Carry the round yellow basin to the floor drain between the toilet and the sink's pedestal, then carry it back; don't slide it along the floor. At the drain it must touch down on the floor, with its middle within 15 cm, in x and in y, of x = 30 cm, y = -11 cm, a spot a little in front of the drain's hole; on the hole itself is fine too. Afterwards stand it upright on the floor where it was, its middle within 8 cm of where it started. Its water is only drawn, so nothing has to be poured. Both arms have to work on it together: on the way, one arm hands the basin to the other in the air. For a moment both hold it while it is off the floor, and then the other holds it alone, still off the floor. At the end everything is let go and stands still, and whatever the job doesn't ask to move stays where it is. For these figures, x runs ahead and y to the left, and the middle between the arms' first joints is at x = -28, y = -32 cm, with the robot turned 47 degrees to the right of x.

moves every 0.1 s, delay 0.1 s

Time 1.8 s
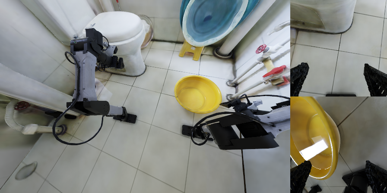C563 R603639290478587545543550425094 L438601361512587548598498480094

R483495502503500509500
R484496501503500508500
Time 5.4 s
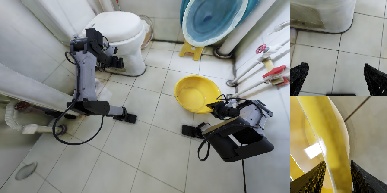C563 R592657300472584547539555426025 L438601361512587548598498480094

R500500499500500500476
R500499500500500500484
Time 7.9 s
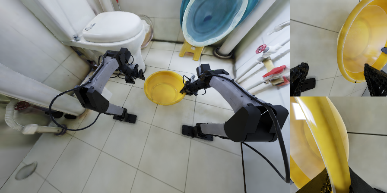C563 R548647328450586513578551463017 L474629346547588499588453495094

R497486519507502502490 L538531504498498491500
R497487518507501502490 L531523506500498493500
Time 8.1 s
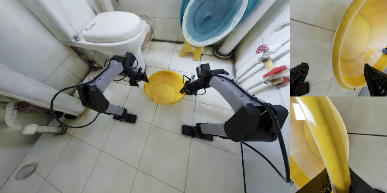C563 R548646328451586514578551462017 L480637345550587496587450496094

R497487518507501502490 L526519505500498494500
R497488516507500502490 L518510504500498495500
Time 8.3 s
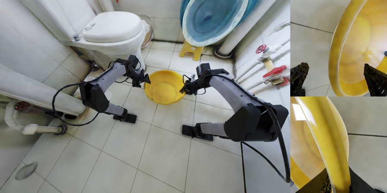C563 R548645330451586516577551463017 L483641346551586497586449496094

R497492511505500502490 L512505502499498496500
R497496505 L508501501499499497500
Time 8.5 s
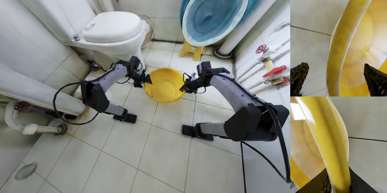C563 R548644332451585519577553464017 L485642346552585499585448497094

R497498502 L507502498498500497500
R497499500 L506502497497500498500
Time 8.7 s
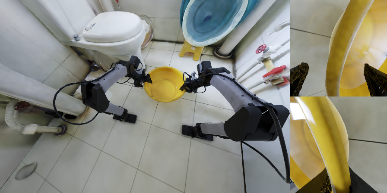C563 R548644333451585520577553465017 L485641347552585500585448497094

R497499500 L506503496497501498500
R498499500 L505502496497501498500
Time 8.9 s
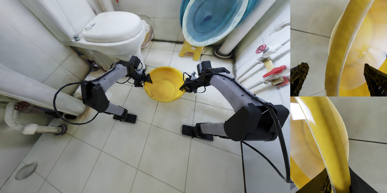C563 R547644333450584520577554465017 L486642347553585499585447497094

L503501497498501498500
L502500498
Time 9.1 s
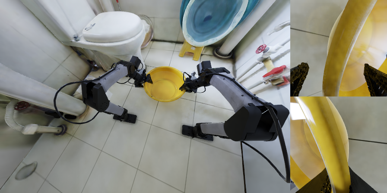C563 R547643333450584520576554465017 L486642347553585498585447497094

hold
hold
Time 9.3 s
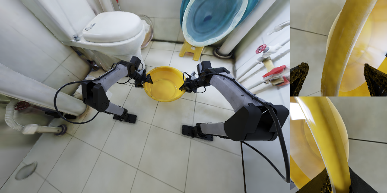C563 R547643333449584520576554465017 L486642346554584498584446498094

hold
hold
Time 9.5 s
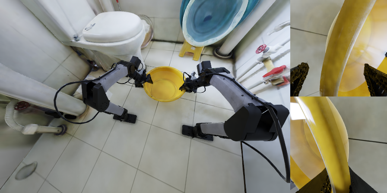C563 R547643333449584520576554465017 L487642346554584497584446498094

L500500500500500500460
L499500500500500500460
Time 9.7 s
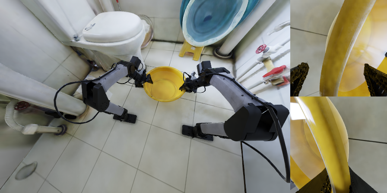C563 R547643333449584520576554465017 L487642346554584497584446498075

L500500500500500500460
L500500500500500500460
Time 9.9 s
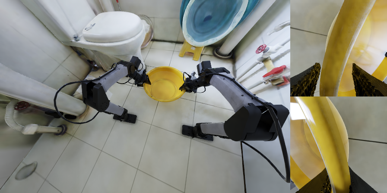C563 R547643333449584520576554465017 L487642346554584497584446498045

L500500500500500500460
L500500500500500500474
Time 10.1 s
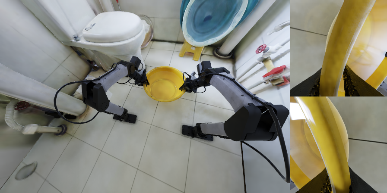C563 R547643333449584520576554465017 L486642346554584497584446498022

L500499499500500500484
L500499499500500500484
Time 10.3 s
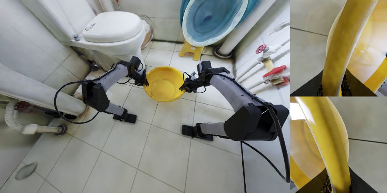C563 R547643333449584520576554465017 L486642346554584498584446498017

L500499499500500500484
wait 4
R501498499500500499540
R502496499500500499540
R507491496500500499540
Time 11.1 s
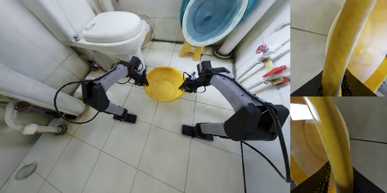C563 R546642334448583520576556466041 L486642346554584497584446498017

R513491491498501497539 L501498501
R523479484496501497533 L500498501
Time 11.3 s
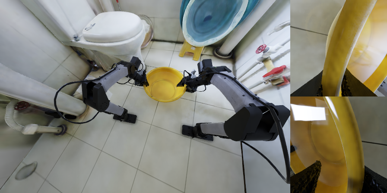C563 R546640335447582522575558468071 L486643346554584497584446498017

R533468478495501496514 L500498501
R545459472497500489500 L500497501
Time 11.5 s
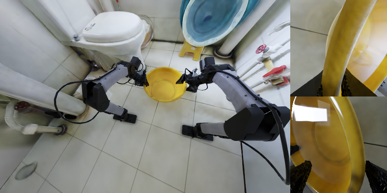C563 R549633337446580526574559469094 L486643346554584497584446498017

R550458465497499483500 L500498501
R555465460499498474500 L489497501
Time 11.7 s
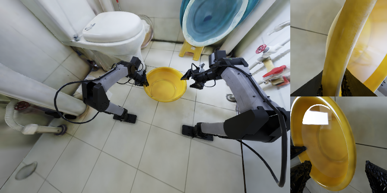C563 R556623337449581530576558472094 L486643346554584497584446498017

R562472459501498466500 L477497501
R567481460501499461500 L458497499
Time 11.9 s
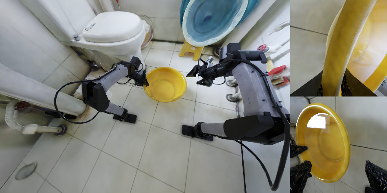C563 R561617336456583535581553474094 L485643346553585497585447498017

R570483464502500458500 L442495497
R572484468501500459500 L435494492501503498490
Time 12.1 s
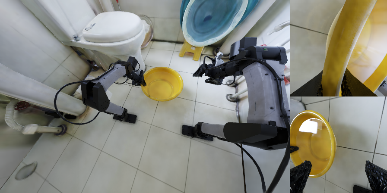C563 R572610332473587542590538478094 L475643349552586500585448502017

R573483470501501460500 L436492487501505497490
R564486473499501467500 L439493479500502496490
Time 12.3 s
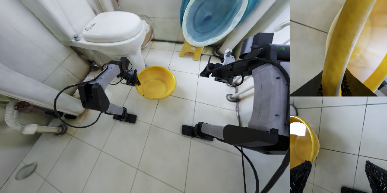C563 R579607331484587546594527480094 L466643350551586501586449504017

R554490474497501474500 L442493475500499495490
R536497478495501482500 L446492471500495495490
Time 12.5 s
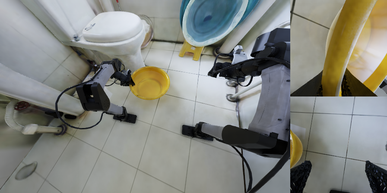C563 R588603330496587550597516480094 L455643349551586504586449507017

R523504480493501487500 L450493470500493495490
R514508482492501491500 L454494469499490495490
